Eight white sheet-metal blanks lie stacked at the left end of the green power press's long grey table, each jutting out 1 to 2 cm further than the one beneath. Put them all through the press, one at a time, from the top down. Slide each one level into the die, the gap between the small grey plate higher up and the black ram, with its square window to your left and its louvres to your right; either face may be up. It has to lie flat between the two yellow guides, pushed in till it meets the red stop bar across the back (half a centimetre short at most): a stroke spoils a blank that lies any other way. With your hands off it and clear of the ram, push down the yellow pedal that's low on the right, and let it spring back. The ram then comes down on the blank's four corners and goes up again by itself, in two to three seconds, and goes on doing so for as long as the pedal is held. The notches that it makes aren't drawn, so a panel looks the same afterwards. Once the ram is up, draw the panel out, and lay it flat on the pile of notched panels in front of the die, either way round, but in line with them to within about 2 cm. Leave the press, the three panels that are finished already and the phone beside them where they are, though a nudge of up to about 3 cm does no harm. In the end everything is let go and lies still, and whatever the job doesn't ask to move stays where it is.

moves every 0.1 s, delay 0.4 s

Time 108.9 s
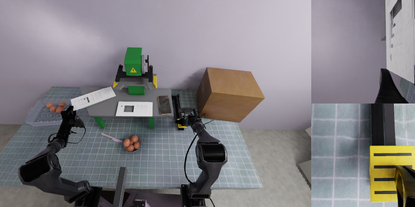C551 R556705373502586551600497502000 L369669379490502600505600499033

hold
hold
L500500500501500500467
L500500500501500500467
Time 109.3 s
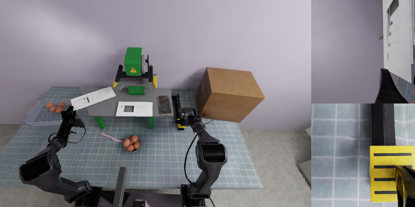C551 R556705373502586551600497502000 L369670379490503599505600497033

L500499500500500500482
hold
L501497499
L501493498
L507485493501502500499
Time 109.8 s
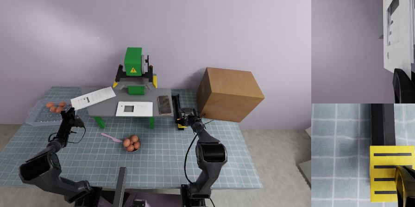C551 R556705373502586551600497502000 L368670379489503599505600498002

L513477489501505500499
L528467480502510500499
L541461472502514499499
L556461468502518499499
L566464467501521499499
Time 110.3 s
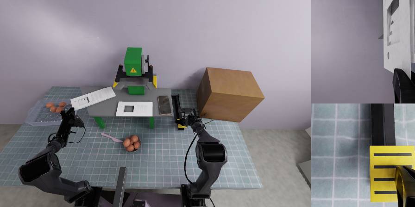C551 R556705373502586551600497502000 L369669379490504599505600497002

L574469475501521498499
L578472483500519498499
L580476494500516498499
L578478502500513498499
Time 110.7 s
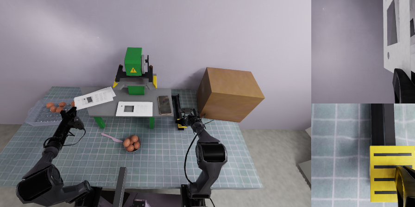C551 R556705373502586551600497502000 L383657372505502600504600498002

L574478509501510498499
L568476513502508497499
L557480516502506497499
L548486517501505497499
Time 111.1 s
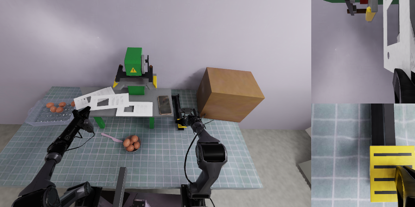C551 R556705373502586551600497502000 L410650369528503596503600496002

L532490514501503498499
L521491511502502498499
L510491506502501498499
L504491502502500498499
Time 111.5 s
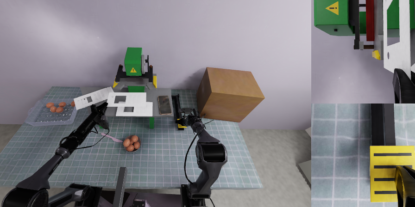C551 R556705373502586551600497502000 L434645374539502592502600496002

L501490500502500498499
L500490500502500498499
L500490500502500497499
L501490500503500497499
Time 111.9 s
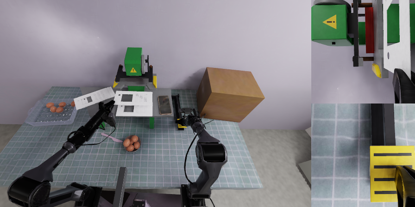C551 R556705373502586551600497502000 L441645377541503591502600496002

L501492499502500498499
L501493499
L500495499
L500496499
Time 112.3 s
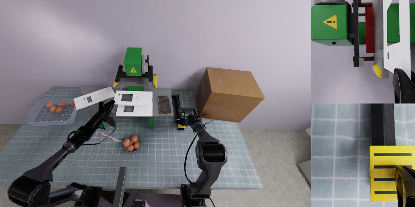C551 R556705373502586551600497502000 L441645378540503591502600496002

L500497499
L500498499
L500498499
hold
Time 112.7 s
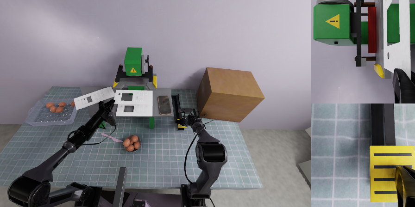C551 R556705373502586551600497502000 L442644378540502591503600496002

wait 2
L499500504
L499500509
L499501518
L498506526
L498509530
L498510531
L498509530
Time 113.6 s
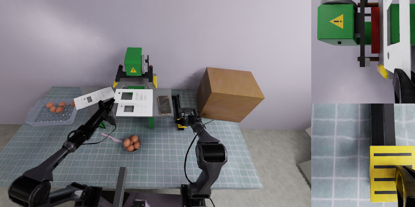C551 R556705373502586551600497502000 L442642379541500591504600498002

L498508529
L498508528
L498507528
L498507527
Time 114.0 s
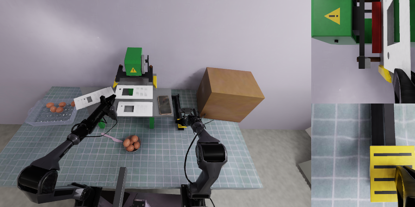C551 R556705373502586551600497502000 L442643388541500591504600498002

L498507526
L498507521
L498508516
L497508510497499500499
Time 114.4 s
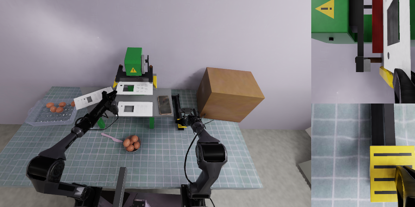C551 R556705373502586551600497502000 L442643396541500591504600498002

L496509506497499500499
L496509505497499501532
L496509504497499501532
L496510504497499502522
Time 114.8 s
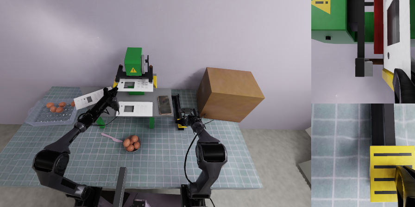C551 R556705373502586551600497502000 L442643402541499591505600499002

L497513504497499503500
L503513502497500503500
L510512501497500502500
L526509499497502502500
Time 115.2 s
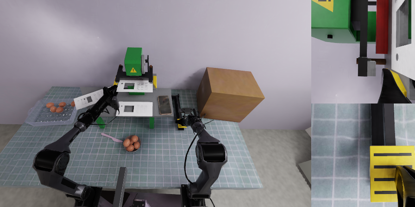C551 R556705373502586551600497502000 L442642403541498591507600499030

L540507497498503502500
L548505499498504501500
L550504500498503501500
L548504502498503501500
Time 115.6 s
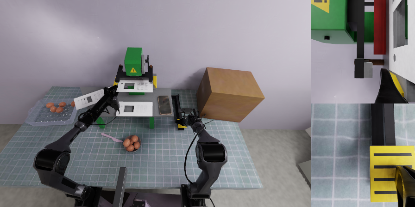C551 R556705373502586551600497502000 L443643403542500591505600498033

L545505503498503501500
L533506502498502501500
L522506501
L511506501
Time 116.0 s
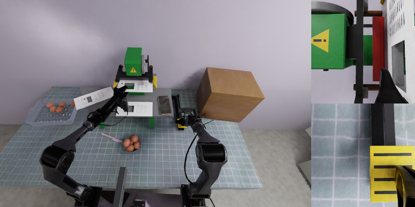C551 R556705373502586551600497502000 L459643403546500589505600498033

L506505500
L504506500498500502467
L503506500498500502467
L503505499498500501482
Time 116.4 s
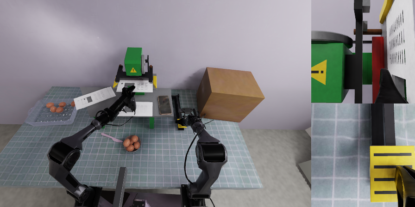C551 R556705373502586551600497502000 L469643403548500588505600497033

L503503499
L503500502
L502500506
L502500513
